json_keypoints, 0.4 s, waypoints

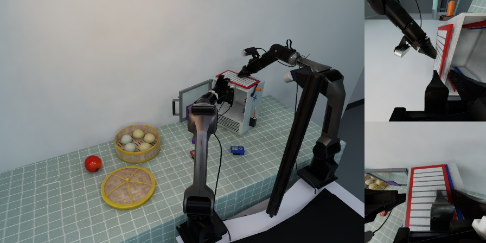R 496 -229 286, 65 30 -70, 31 -94 -11, 31. L 457 -117 275, 46 -89 2, 1 -2 -100, 35. Camera -441 580 841, 73 -37 -58, -45 -89 0
{"right": {"points": [418.0, -264.7, 369.9, 488.0, -205.0, 288.8, 503.9, -253.0, 283.1]}, "left": {"points": [401.7, -10.3, 272.9, 457.6, -117.1, 248.0, 457.2, -116.0, 302.8]}}

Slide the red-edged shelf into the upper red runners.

{"right": {"points": [408.6, -240.5, 368.2, 477.6, -181.4, 285.7, 493.7, -230.2, 280.3]}, "left": {"points": [401.7, -12.4, 271.5, 457.8, -118.7, 245.3, 457.7, -118.4, 299.1]}}
